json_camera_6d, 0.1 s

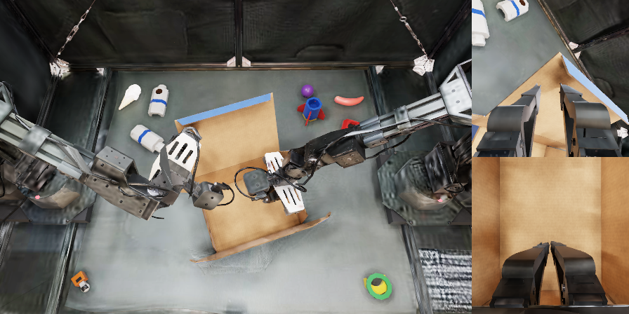R 75 105 813, -40 51 77, -31 -86 41, 0. L -113 -36 696, 12 -46 88, 55 -71 -45, 20. Camera 828, -2 -43 -90
{"right": {"position": [0.075, 0.105, 0.813], "rotation": [-0.863, 0.078, -0.499, -0.312, -0.859, 0.406], "gripper": 0.000}, "left": {"position": [-0.113, -0.036, 0.696], "rotation": [-0.827, -0.538, -0.165, 0.549, -0.708, -0.445], "gripper": 0.020}}

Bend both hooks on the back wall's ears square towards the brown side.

{"right": {"position": [0.091, 0.087, 0.785], "rotation": [-0.863, 0.075, -0.499, -0.313, -0.855, 0.412], "gripper": 0.000}, "left": {"position": [-0.120, -0.026, 0.695], "rotation": [-0.747, -0.648, -0.145, 0.647, -0.662, -0.379], "gripper": 0.020}}
